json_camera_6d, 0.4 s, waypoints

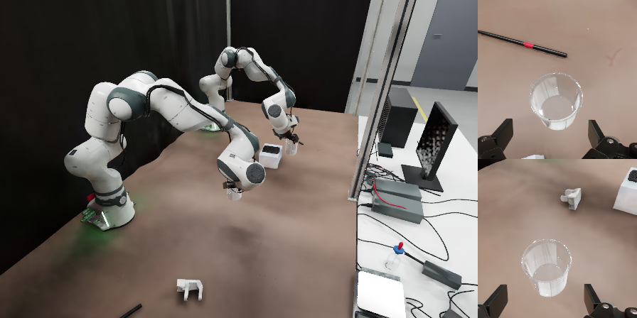R -5 122 1234, -18 22 96, 97 -11 21, 88. L 302 -113 1637, 36 38 85, 81 32 -49, 88. Camera 854, 0 -86 -52
{"right": {"position": [-0.005, 0.122, 1.234], "rotation": [-0.151, -0.970, 0.192, 0.972, -0.111, 0.206], "gripper": 0.088}, "left": {"position": [0.302, -0.113, 1.637], "rotation": [0.461, -0.865, 0.196, 0.812, 0.323, -0.485], "gripper": 0.088}}

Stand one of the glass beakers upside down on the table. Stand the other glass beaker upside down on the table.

{"right": {"position": [-0.004, 0.124, 1.241], "rotation": [-0.175, -0.969, 0.173, 0.965, -0.135, 0.223], "gripper": 0.088}, "left": {"position": [0.311, -0.115, 1.632], "rotation": [0.450, -0.874, 0.185, 0.808, 0.310, -0.501], "gripper": 0.088}}
